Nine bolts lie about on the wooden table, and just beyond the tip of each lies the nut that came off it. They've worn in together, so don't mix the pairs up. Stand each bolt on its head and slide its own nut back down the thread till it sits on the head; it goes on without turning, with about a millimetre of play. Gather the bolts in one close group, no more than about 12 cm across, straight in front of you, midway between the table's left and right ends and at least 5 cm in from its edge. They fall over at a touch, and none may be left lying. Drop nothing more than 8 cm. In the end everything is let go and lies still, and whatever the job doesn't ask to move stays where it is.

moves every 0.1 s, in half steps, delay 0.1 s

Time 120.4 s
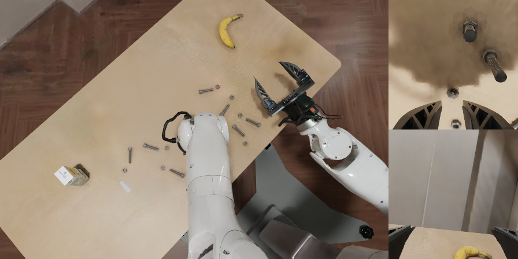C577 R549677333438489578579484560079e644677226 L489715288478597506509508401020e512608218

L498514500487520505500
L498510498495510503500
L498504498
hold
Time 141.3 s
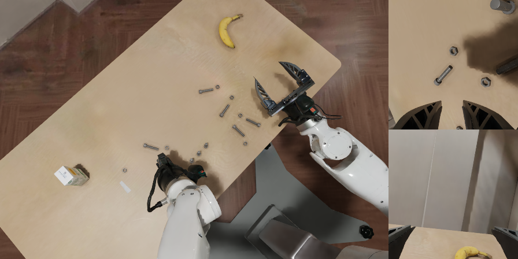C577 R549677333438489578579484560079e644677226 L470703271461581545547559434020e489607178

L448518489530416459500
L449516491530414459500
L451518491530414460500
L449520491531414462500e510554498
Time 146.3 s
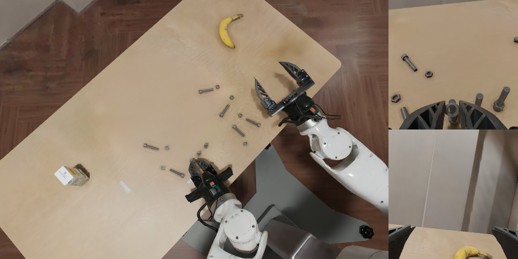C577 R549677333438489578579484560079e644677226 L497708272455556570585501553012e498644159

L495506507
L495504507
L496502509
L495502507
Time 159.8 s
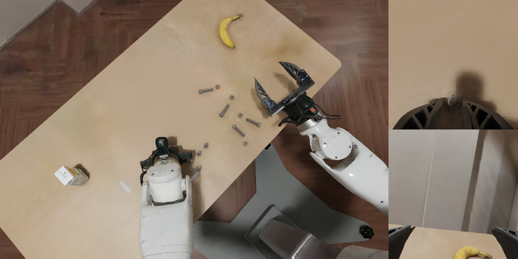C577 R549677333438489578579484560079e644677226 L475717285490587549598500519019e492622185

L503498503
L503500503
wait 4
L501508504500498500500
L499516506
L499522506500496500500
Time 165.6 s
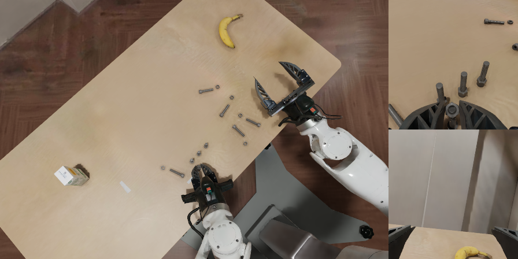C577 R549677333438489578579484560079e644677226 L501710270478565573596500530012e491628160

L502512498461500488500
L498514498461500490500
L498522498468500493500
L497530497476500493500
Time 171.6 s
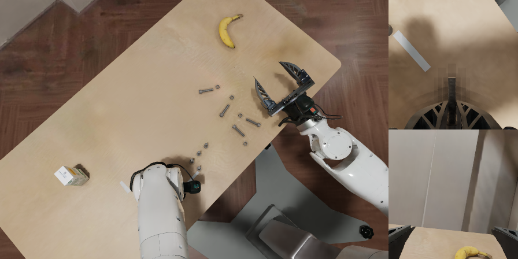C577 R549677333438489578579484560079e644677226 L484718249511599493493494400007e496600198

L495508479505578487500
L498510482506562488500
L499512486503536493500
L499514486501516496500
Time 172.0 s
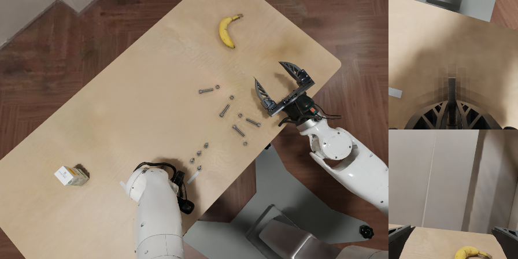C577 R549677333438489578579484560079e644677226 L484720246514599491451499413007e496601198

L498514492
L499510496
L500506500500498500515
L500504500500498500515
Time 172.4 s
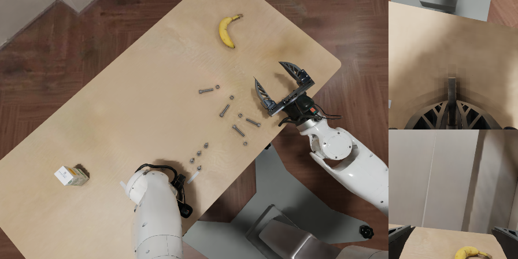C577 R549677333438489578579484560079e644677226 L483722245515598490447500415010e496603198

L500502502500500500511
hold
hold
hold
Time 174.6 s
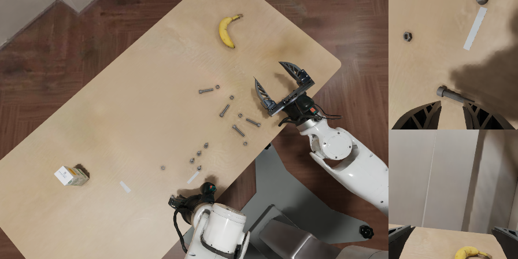C577 R549677333438489578579484560079e644677226 L489712244460588524588544485021e489619165

L506502474560404503500e515562476
L512510471561414499500
L515510482559432497500
L514512491558442495500
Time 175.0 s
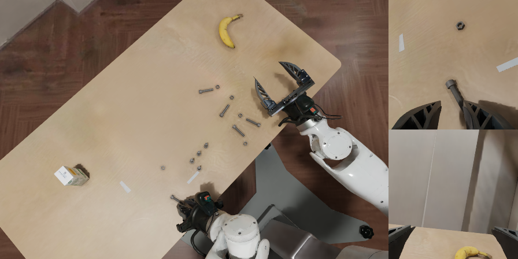C577 R549677333438489578579484560079e644677226 L489712242441574532575535556021e492630161

L511512493560444495500
L509516494552456495500
L505520495542466495500
L498520498524480497500
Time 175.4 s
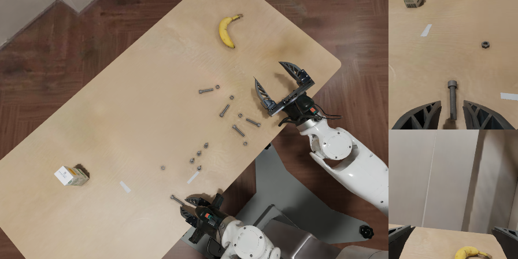C577 R549677333438489578579484560079e644677226 L490713241432563537553508584021e495638159

L494522501510490498500
L494510501
L498504500
hold
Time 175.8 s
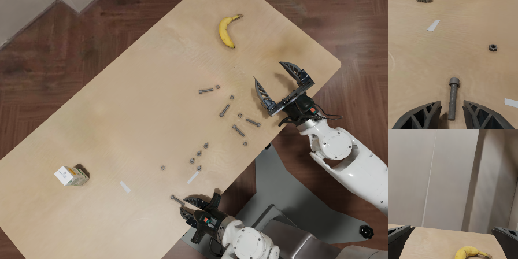C577 R549677333438489578579484560079e644677226 L489717241430561537547500588021e496641159

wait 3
L495508503500504500500
L489518507500506500500
L484524502498506500500
L484526500498506500500
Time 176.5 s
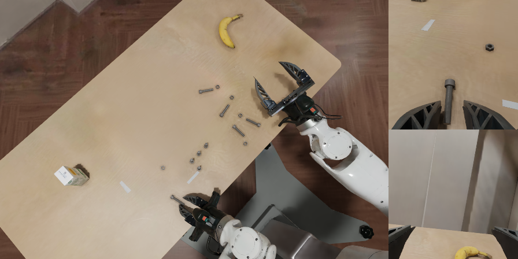C577 R549677333438489578579484560079e644677226 L488719243432561541551499586021e496641159

L487520497
L491514496498502500500
L495506497498502500494
L497504497498500500494
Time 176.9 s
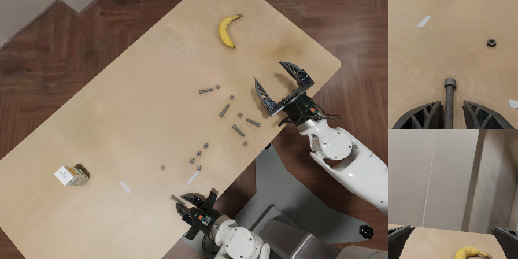C577 R549677333438489578579484560079e644677226 L486722244433561542553500585019e497641159

L497502495498500500489
L497502497498500500491
L499502496500500498493
L497500497500500500495
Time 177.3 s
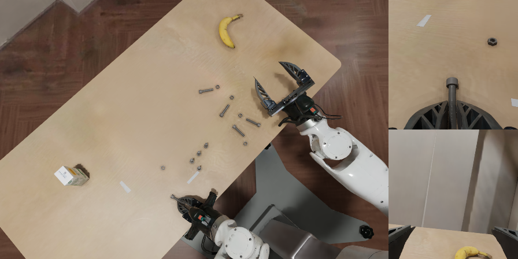C577 R549677333438489578579484560079e644677226 L486722244433561542553500585007e497641158

L497500497500500500495
L499502496498500500495
L499502496498500500504
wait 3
L502490500494504501500
L502480502489510505500
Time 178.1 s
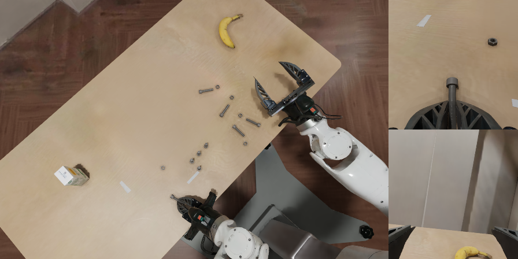C577 R549677333438489578579484560079e644677226 L486722243433562541554502584007e496640159

L508472508471532515500
L511470514452552525500
L515470519444564533500
L515472523442570535500
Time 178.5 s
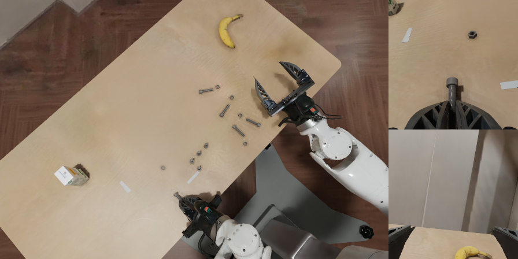C577 R549677333438489578579484560079e644677226 L488718244436564542572530563007e494636160

L520476526442572535500
L520476526444572535500
L522478526445574537500
L520478524445576539500
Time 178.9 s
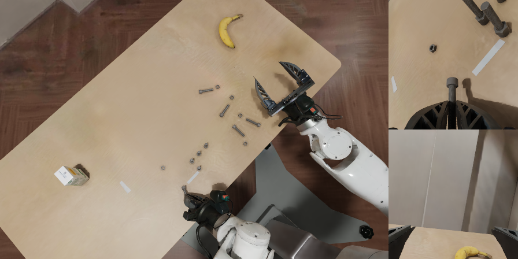C577 R549677333438489578579484560079e644677226 L492715248442568545576565500007e491627167

L520480524448576540500
L518480525449576540500
L520482524450578542500
L516480525452580543500e551364644
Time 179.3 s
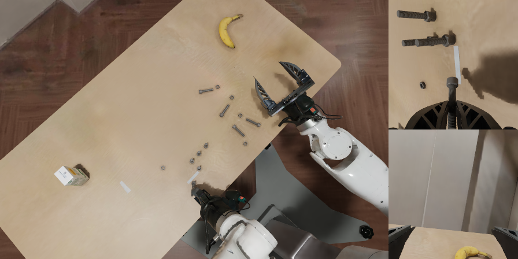C577 R549677333438489578579484560079e644677226 L497712253450572549532568434007e493609185

L516480525453580545500e586364657
L512478526456584549500
L515484523458582548500
L517488519458582548500
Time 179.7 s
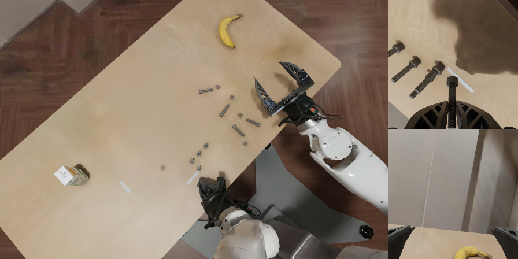C577 R549677333438489578579484560079e644677226 L502710258457573553467542415007e511589212

L519492522459580548500e650462594
L517496521461580548500e641482573
L515502521470568540500
L510508518477552534500
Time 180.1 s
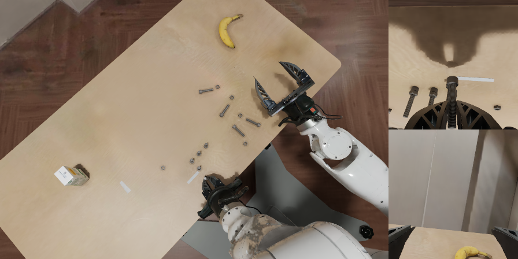C577 R549677333438489578579484560079e644677226 L506710262464575555419504442007e534583227

L511518512488528519500
L508524506495510505500e480520500
L504518501e464510494
L502506502
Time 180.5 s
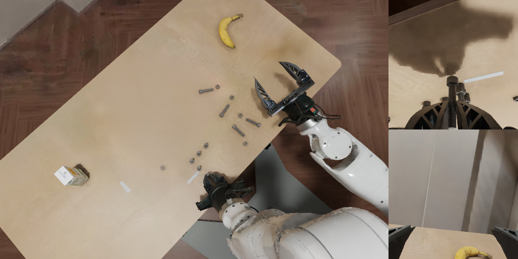C577 R549677333438489578579484560079e644677226 L507713264465575555412493453007e541586230

L504502501
hold
hold
L500504500503496497500
L500508498505494497500
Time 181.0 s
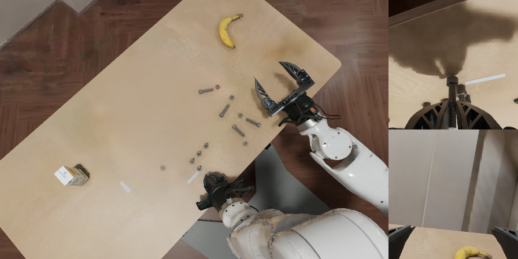C577 R549677333438489578579484560079e644677226 L508713264465575556412495452007e538586230

L502510498503494497500
L502508500503494495500e456506485
L500504500502496498514e451502480
L500502500502496498514
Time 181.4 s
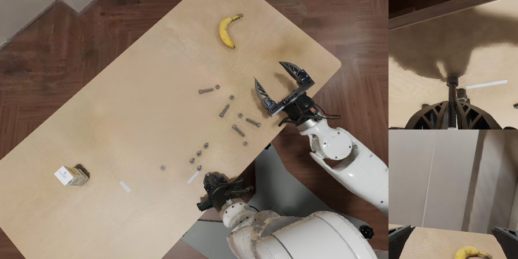C577 R549677333438489578579484560079e644677226 L507715264464575556414497449010e533588229

L504502501502500498510
hold
hold
hold
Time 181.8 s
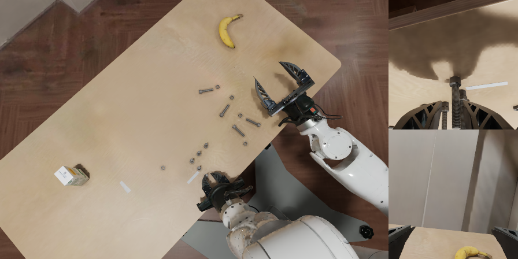C577 R549677333438489578579484560079e644677226 L508715264465575556414498448019e530587227

hold
L498484500
L498468500
L482444502504484491500
L466430505510470479500e440430435
L455446510522444462500e400458412
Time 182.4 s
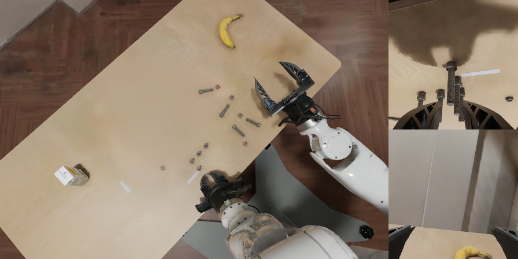C577 R549677333438489578579484560079e644677226 L506708264464576555418503443019e527582223

L457474508529424448500
L465494508532418444500
L467500509532416444500
L471506508533414446500
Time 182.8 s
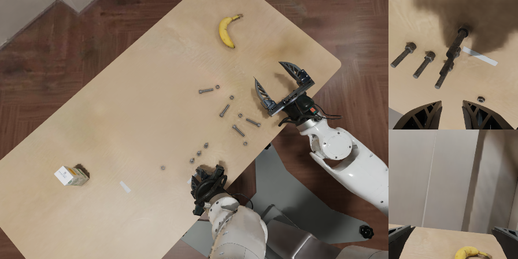C577 R549677333438489578579484560079e644677226 L496703265463578550474543413019e505582202

L469508509533414447500
L471512508532414450500
L469512507532414450500
L473514508534412451500
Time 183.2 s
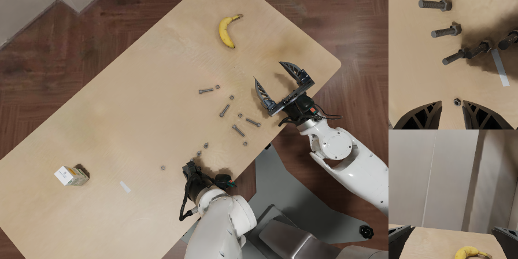C577 R549677333438489578579484560079e644677226 L489704266462581544545558432019e492597186

L471516507533410454500e482580455
L475520506533412456500e493572469
L471516508534412458500
L471520507534410458500
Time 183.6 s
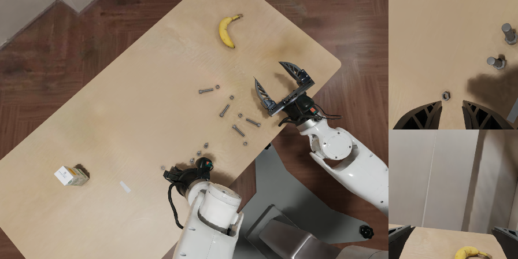C577 R549677333438489578579484560079e644677226 L483708267461584539589545491019e489612178

L471520508534408462500
L473522506533410464500
L475524506531412464500
L477522509526428472500
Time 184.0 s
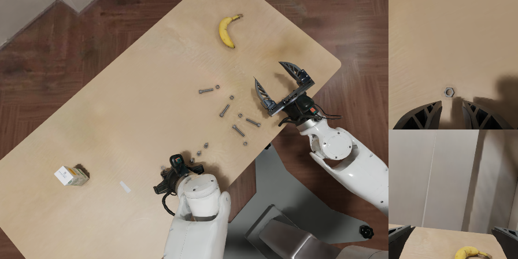C577 R549677333438489578579484560079e644677226 L477711267460585534584519551019e490622176

L481522508522440479500
L487524507513466487500
L492524508507486494500
L497514507
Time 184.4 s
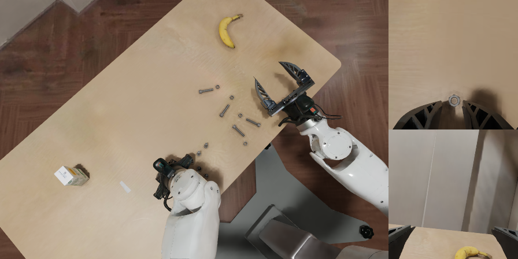C577 R549677333438489578579484560079e644677226 L472716268460586531562501579019e492629177

L503504505
L503498505
L503498505
L503498505
L503498505
L501498504
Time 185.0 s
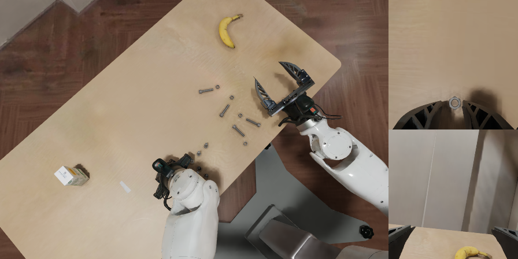C577 R549677333438489578579484560079e644677226 L473717269460586531561500579019e492629178

hold
hold
L498508502
L495516505500498500500
L495522503
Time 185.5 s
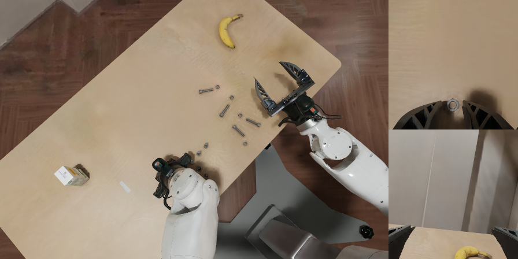C577 R549677333438489578579484560079e644677226 L472718270460586531561500579019e493630179

L497524503498496498500
L498518500
L498512500
L498508498500500500494
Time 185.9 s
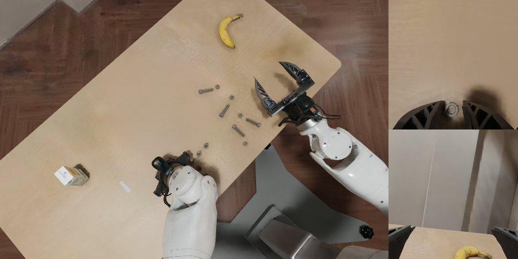C577 R549677333438489578579484560079e644677226 L471721270460587530560500580019e494631181

L500506500500500500494
L502504500500500500490
L502502500500500500492
L502502498500500500493
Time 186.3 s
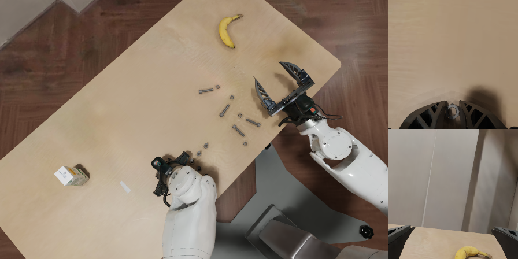C577 R549677333438489578579484560079e644677226 L471722270460586530560500580012e494632181

L502502498500500500495
L505488497502502500495
L511476495502506502504
L529464492509520504500
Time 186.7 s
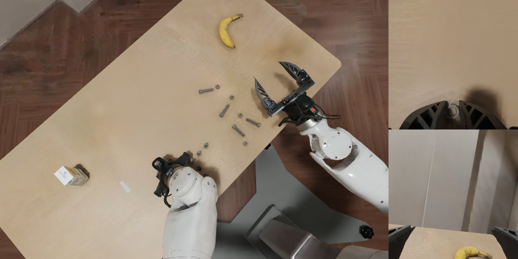C577 R549677333438489578579484560079e644677226 L472720270460586531561500579012e493631177

L548460485516532507500
L568464475520538508500
L580466472523542509500
L587472468523542513500
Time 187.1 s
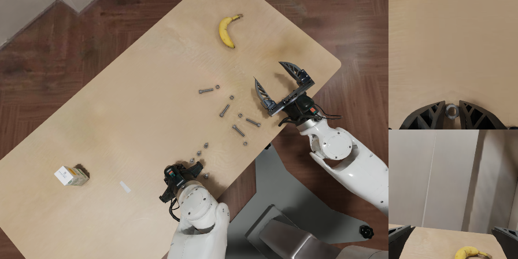C577 R549677333438489578579484560079e644677226 L484711267465577554580494560012e491627165

L589478466522538516500
L589486466520534514500
L581488470520530514500
L568496473517524513500
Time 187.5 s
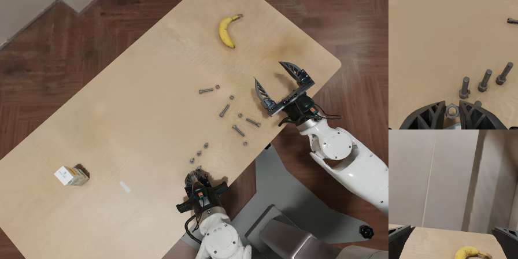C577 R549677333438489578579484560079e644677226 L499706263472562574593498537012e491626154

L558502477512518510500
L538508485505510505500
L523512495
L510506500
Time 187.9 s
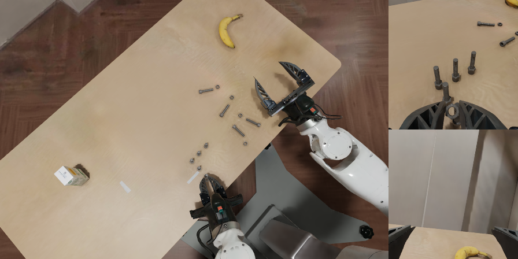C577 R549677333438489578579484560079e644677226 L507707260475556579596500529012e492627151

L506504499e503510497
hold
L499502496
hold
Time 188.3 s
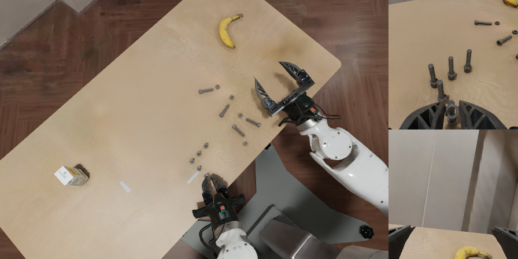C577 R549677333438489578579484560079e644677226 L508707260476556579596500529012e492628151

hold
L497502503
L495504507
L496506509
L498506511
L498506509
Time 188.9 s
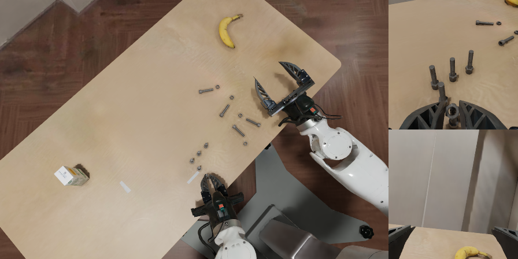C577 R549677333438489578579484560079e644677226 L507708262475556579596500529012e492629152

L499506506
L499504504
L501504504
L499502504
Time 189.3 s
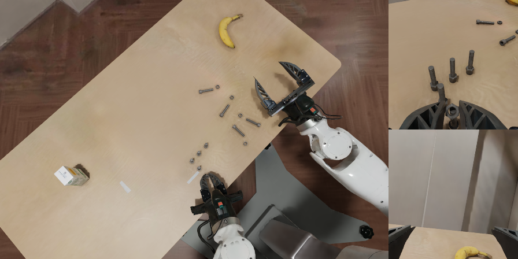C577 R549677333438489578579484560079e644677226 L507709263475556579596501529012e492629153

L499502504
L499502506
L501504506
L501502504
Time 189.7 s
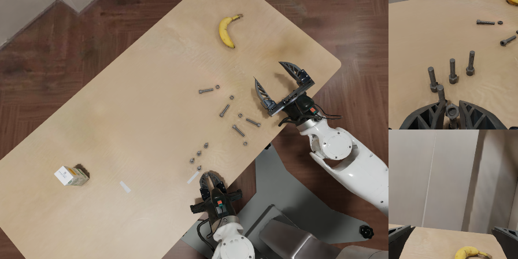C577 R549677333438489578579484560079e644677226 L507709264476556579596501529012e492630154

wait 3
L500502500
L500504500
L500506500491500498500
L502506500483500496500
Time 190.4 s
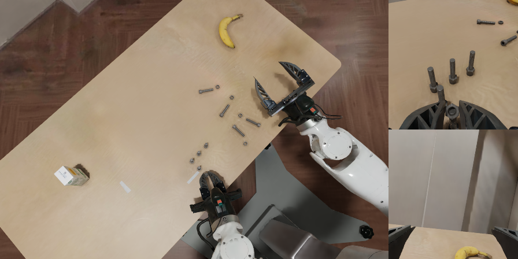C577 R549677333438489578579484560079e644677226 L507710264476558578596500529012e492629155

L502504500472500492500
L502506498465500489500
L502510500462500488500
L500514500461500488500
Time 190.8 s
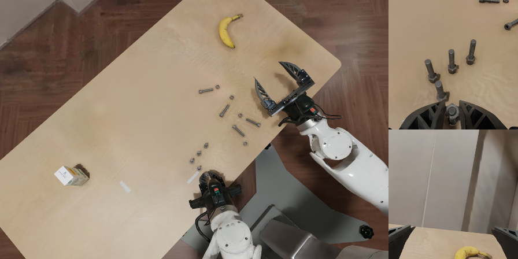C577 R549677333438489578579484560079e644677226 L507711264481576562595500530012e491627160

L496522501467500491500
L492518510481500496500
L495518503489500498514
L497510503496500501509
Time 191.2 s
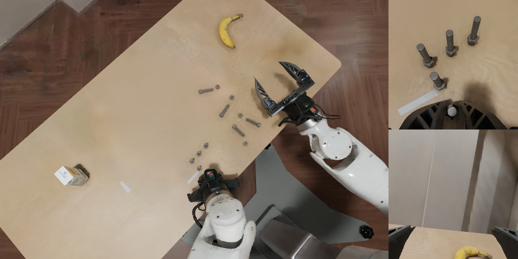C577 R549677333438489578579484560079e644677226 L507715264485586548596500529014e490626166

L498504500500500500505
hold
hold
hold
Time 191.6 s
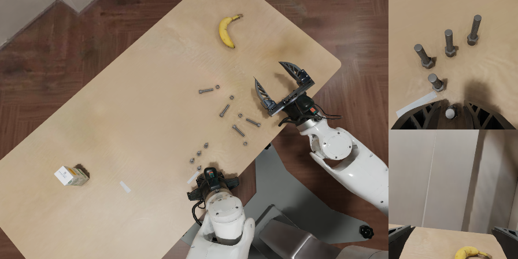C577 R549677333438489578579484560079e644677226 L507716264485586548596500529021e490626167

hold
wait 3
L500484500
L500470498
L488432492
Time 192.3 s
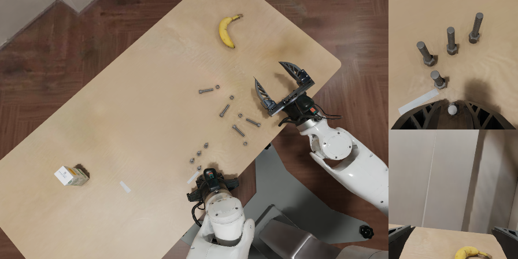C577 R549677333438489578579484560079e644677226 L507714263485587548596500530021e490624165

L480406482
L452402459
L437416436
L418442418
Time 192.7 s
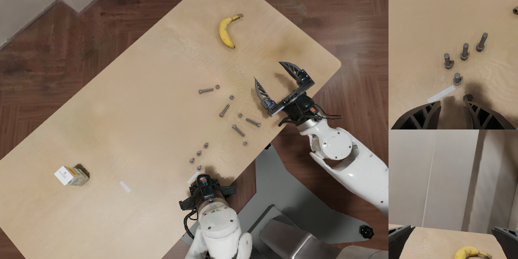C577 R549677333438489578579484560079e644677226 L499698254486587547596500529021e490617152

L415458414
L411476405
L413484405
L416494408
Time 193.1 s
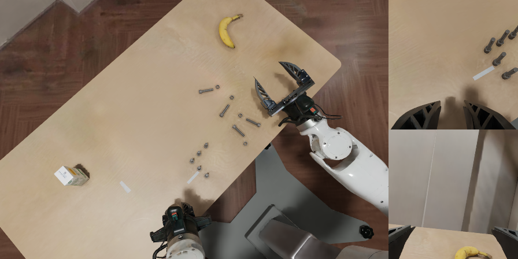C577 R549677333438489578579484560079e644677226 L482692236486586548596500528021e496611132

L420500415
L441504439
L460502460
L482500484
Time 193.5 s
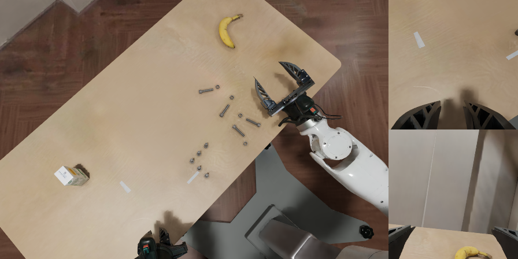C577 R549677333438489578579484560079e644677226 L471692224485587548596500529021e502609122

L492498494
hold
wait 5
R487500497500496500500e499500506
R454498488500484498500e497502523
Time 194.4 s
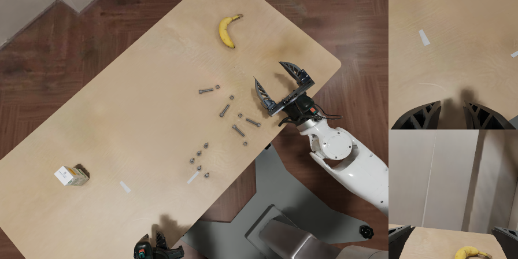C577 R548677333438490578578484560079e643678228 L470692223485586548596500529021e502609121

R412496474499468496500e492504549
R378494460499454494500e488502574
R358498444499444488500e485498598
R358504431500436482500e481490615
